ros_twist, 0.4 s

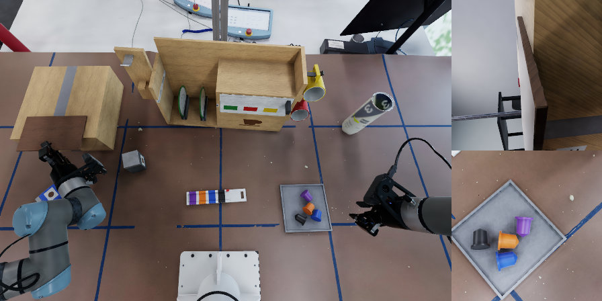R 237 -422 153, 11 13 -98, 75 -66 0, 43. L 463 570 134, 76 65 -8, -10 -1 -100, 30. Camera 196 -10 811, 34 -2 -94, -2 -100 2

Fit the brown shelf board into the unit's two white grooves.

right_twist: {linear: {x: 0.000, y: 0.000, z: 0.000}, angular: {x: 0.00, y: 0.00, z: 0.00}}
right_gripper: {position: 0.043}
left_twist: {linear: {x: 0.004, y: 0.000, z: 0.017}, angular: {x: 0.01, y: -0.01, z: 0.00}}
left_gripper: {position: 0.014}
